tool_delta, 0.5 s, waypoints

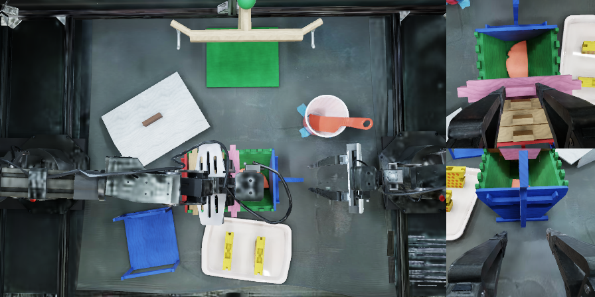R 189 805 -16, -90 43 -2, -2 0 100, 44. L 2 733 -21, 46 89 1, 2 0 -100, 34. Camera 900, -2 100 7, 100 2 0

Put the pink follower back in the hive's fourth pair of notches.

R500500500500500500501 L485500520500497500466
